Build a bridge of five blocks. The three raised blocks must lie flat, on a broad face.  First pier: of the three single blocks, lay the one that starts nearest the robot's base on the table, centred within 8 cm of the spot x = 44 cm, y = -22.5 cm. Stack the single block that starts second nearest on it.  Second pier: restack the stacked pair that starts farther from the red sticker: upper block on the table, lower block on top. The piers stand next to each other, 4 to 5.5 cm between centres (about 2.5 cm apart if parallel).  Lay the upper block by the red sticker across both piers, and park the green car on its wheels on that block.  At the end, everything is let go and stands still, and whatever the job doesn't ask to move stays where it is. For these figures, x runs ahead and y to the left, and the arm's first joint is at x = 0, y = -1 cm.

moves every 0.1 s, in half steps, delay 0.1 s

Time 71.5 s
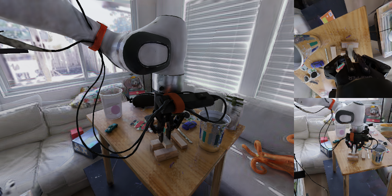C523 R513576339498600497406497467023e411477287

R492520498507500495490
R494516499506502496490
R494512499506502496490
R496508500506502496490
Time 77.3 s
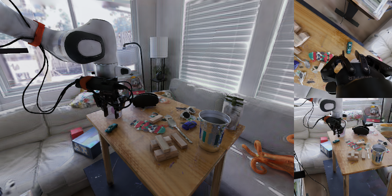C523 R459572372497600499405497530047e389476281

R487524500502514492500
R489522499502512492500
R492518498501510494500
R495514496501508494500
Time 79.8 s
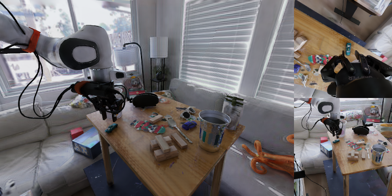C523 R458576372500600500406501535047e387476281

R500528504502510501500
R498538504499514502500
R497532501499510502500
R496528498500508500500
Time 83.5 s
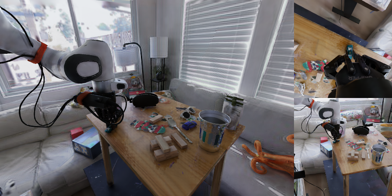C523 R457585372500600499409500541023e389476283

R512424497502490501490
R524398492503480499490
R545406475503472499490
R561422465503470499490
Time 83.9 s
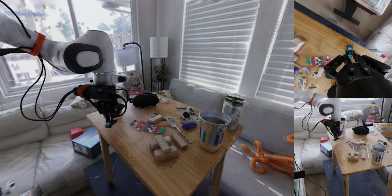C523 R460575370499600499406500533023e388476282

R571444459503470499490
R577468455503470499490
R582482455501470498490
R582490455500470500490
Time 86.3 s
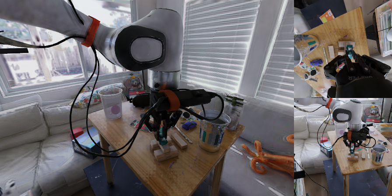C523 R510573338498600498406497467023e408476285

R513518511
R511514510504500495490
R510510511504500495490
R508506511504500495490
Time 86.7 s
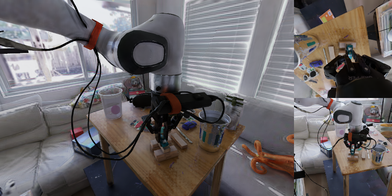C523 R510575338498600498406497467023e409476286

R508504511504500495490
R508504511504500495490
R505504509
R501504507
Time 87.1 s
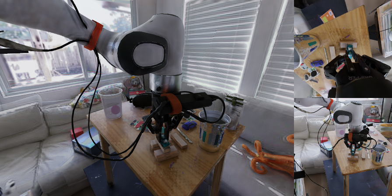C523 R512575338499600499406499467023e409476286

R500502504
R498502504
R496502505
R496502505
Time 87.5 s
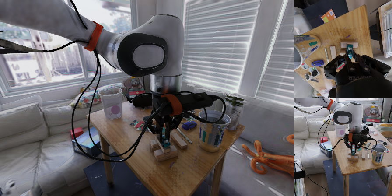C523 R512575338500600499406500467023e409476286

R496502505
R496502505
R496502503
hold
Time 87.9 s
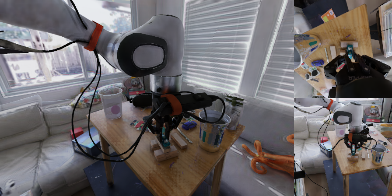C523 R512575339500600500406500467023e409476286

hold
hold
R497500501500500500534
R498500499500500500534
R498500499500500500534
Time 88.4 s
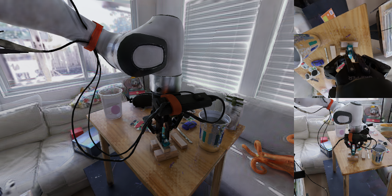C523 R511576339499600500406499467036e409476286

R501498498498500499525
R505494498499500497516
R505494498499500497507
R505494498
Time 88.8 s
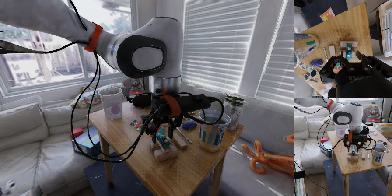C523 R511576339499600500406499467057e409476286

R504494497
R504494497
R504494497
R502496496
R502498496
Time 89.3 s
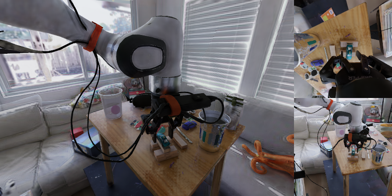C523 R511575339500600500406500467057e409476286

hold
R501468498
R501438498
R498410499
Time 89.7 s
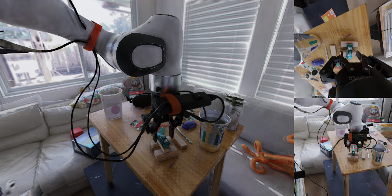C523 R512571339501600500406501466057e408476285

R496396498
R495422497
R494456499
R494488499
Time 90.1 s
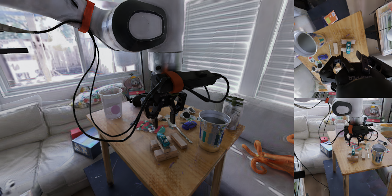C523 R512559339502600501406502466057e405476284

R494504499
R496506500
R496506500
R497504501
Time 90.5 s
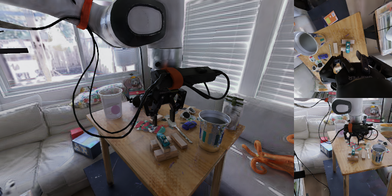C523 R511560339501600500406501466057e405476284

hold
hold
R503500504
hold
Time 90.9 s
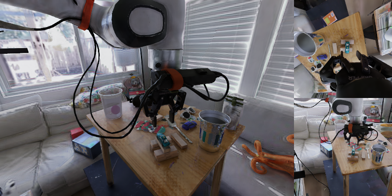C523 R512560339500600500406500466057e406476284

hold
hold
hold
hold
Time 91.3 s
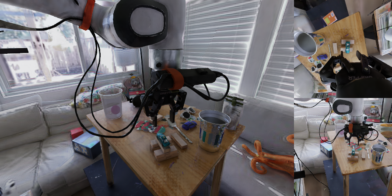C523 R512560339500600500406500467057e406476284

hold
hold
hold
hold
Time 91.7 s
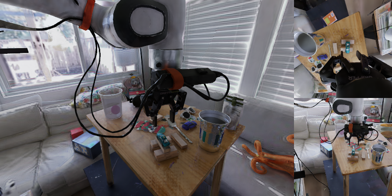C523 R512560339500600500406500467057e406476284

hold
hold
hold
hold
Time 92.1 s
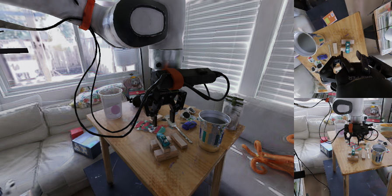C523 R512560339500600500406500467057e406476284

hold
hold
hold
hold
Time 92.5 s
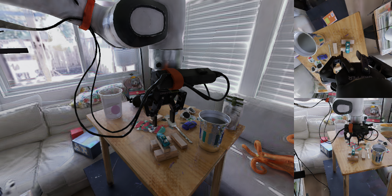C523 R512560339500600500406500467057e406476284

done
